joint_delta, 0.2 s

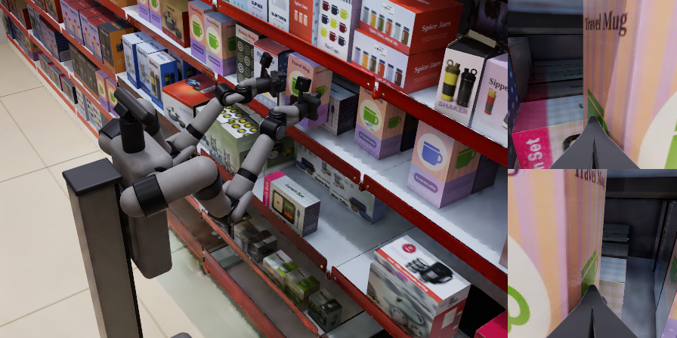R joints -14 -21 -17 -110 -12 39 -2, 697 39 170, 95 30 7, 30 -95 1, 0. L joints -19 12 6 -120 22 40 -6, 693 179 182, 96 -26 8, -26 -97 0, 0. Torso joints 638. Base. Camera -445 -1294 1072, 46 69 -56, 83 -55 0

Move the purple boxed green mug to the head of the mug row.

R505527527460511522469500 L500478462494486505534500 B500500500
